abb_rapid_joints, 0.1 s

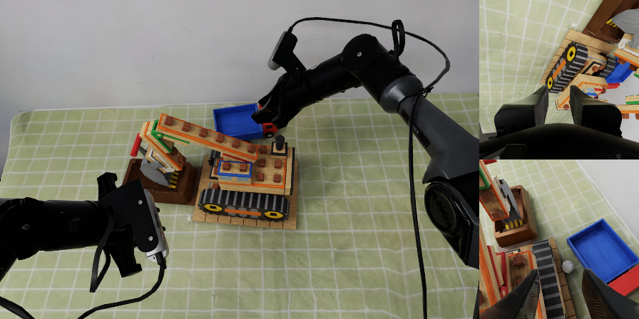R joints 16 123 -109 46 60 -64, 463 -14 187, 17 71 -69, 94 -32 -10, 37. L joints -14 59 -47 -23 54 64, 222 159 210, 36 -41 -84, 91 36 22, 24. Camera 13 -3 711, 54 5 -84, 1 -100 -5
T_ROB_R: MoveAbsJ [16.1,123.3,-109.4,46.1,60.0,-63.7], vmax, fine, tool0;
T_ROB_R: g_MoveTo 37.0;
T_ROB_L: MoveAbsJ [-14.4,59.5,-46.8,-22.5,53.7,64.2], vmax, fine, tool0;
T_ROB_L: g_MoveTo 24.0;

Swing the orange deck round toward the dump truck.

T_ROB_R: g_MoveTo 35.6;
T_ROB_L: MoveAbsJ [-23.2,62.5,-50.2,-15.5,56.1,63.4], vmax, fine, tool0;
